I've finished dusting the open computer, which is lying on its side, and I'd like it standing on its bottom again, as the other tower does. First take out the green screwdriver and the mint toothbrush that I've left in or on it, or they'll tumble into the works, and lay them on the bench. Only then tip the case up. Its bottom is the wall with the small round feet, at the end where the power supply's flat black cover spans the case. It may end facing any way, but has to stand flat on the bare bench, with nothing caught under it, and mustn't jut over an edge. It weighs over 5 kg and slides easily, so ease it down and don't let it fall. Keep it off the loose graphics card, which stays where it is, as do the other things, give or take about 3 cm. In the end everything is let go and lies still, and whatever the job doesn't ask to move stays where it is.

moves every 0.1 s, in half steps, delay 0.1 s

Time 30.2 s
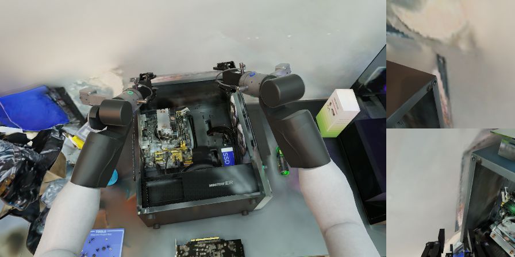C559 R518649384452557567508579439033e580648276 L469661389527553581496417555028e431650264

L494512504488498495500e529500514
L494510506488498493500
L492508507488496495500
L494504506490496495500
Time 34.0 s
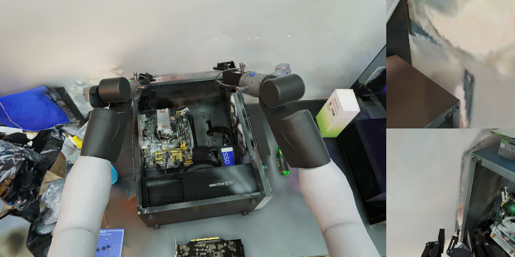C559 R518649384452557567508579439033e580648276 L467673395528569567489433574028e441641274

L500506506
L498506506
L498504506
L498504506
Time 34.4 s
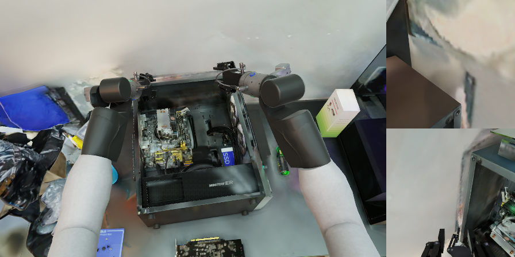C559 R518649384452557567508579439033e580648276 L467674396528569567489433574028e441640275

L500504506
L500506506
L500506506
L498506504
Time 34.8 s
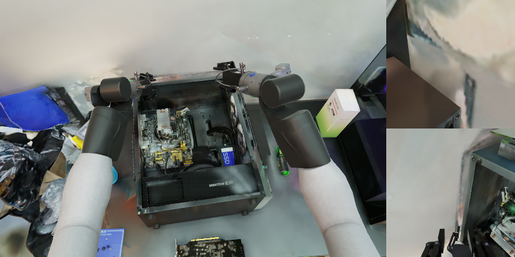C559 R518649384452557567508579439033e580648276 L467675397528569567488433574028e442640275

L498504506
L500504506
L500506506
L498506506
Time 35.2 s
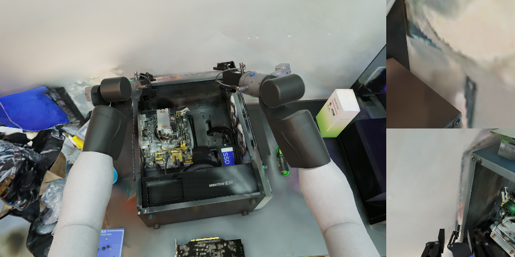C559 R518649384452557567508579439033e580648276 L467676398529569567488433574028e442639276

L500500500
L500500500
hold
L498504500
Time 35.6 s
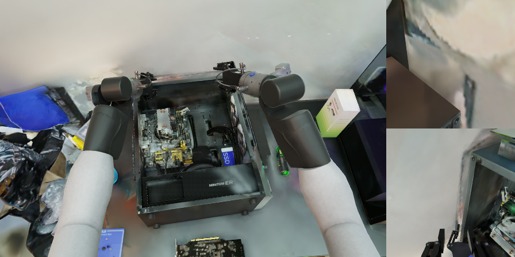C559 R518649384452557567508579439033e580648276 L467675398529569567488433574028e443639276

L498504500
L498500494498500500489
L499494490498500502489
L500494494500500502476
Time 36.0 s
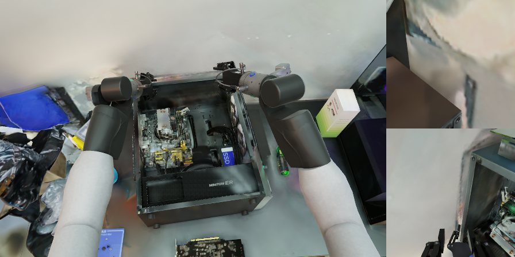C559 R518649384452557567508579439033e580648276 L467675398529569566488434574019e442639276

L500500498500500500481
L498504498500500500487
L498504498500500500487
L498504498500500500487
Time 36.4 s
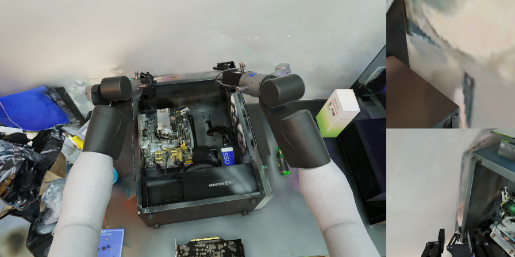C559 R518649384452557567508579439033e580648276 L467674397529569567489433574014e442639275

L498504498
L498504498
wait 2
L498496500
L496490500
L498480500502500502490
L498472502
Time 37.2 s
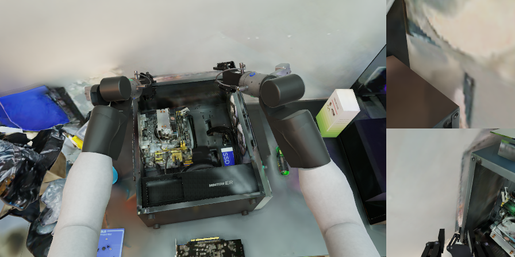C559 R518649384452557567508579439033e580648276 L467674397528569566488434574013e441640275

L502462502508502501490
L504452502510502501490
L506444502512502501490
L512432503516502499490
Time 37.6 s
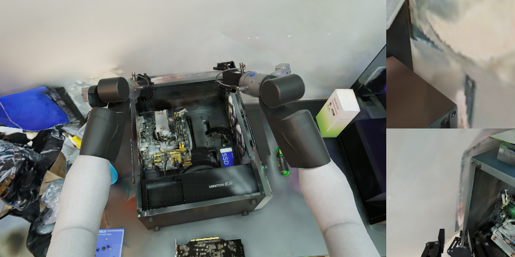C559 R518649384452557567508579439033e580648276 L465673395527570566489434574012e440641274

L514422505518502499490
L514420505518502499490
L514420505518502499490
L514420503518502499490
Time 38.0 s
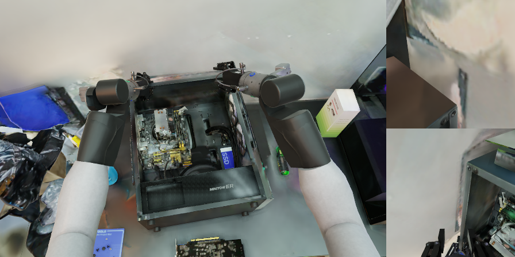C559 R518649384452557567508579439033e580648276 L466668392526567570490430571012e438644271

L512422503518502499490
L510424501518502499490
L510428501518502499490
L508430503516502499490
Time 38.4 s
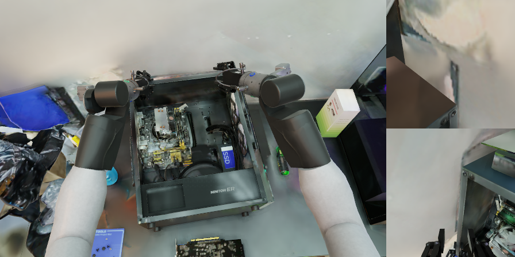C559 R518649384452557567508579439033e580648276 L466663390526564572491427568012e437646270

L508434503516502499490
L508436505516502499490
L507442508514500497490
L507446512512500497490
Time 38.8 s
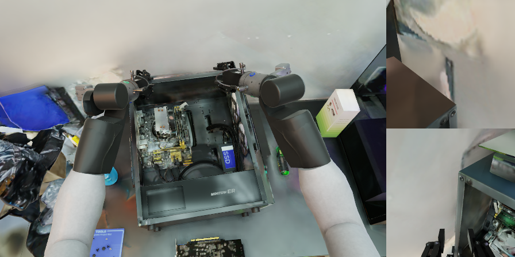C559 R518649384452557567508579439033e580648276 L467660389526562574492425566012e436647268

L507448512512500497490
L507450512512502497490
L507450512512502497490
L505450512510502497490
L503456512510500497490
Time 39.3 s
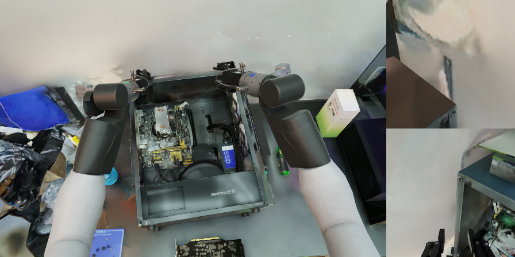C559 R518649384452557567508579439033e580648276 L468659389527561574492425565012e436647268

L499464512508498497490
L495474510506498500490
L493476508
L493478508
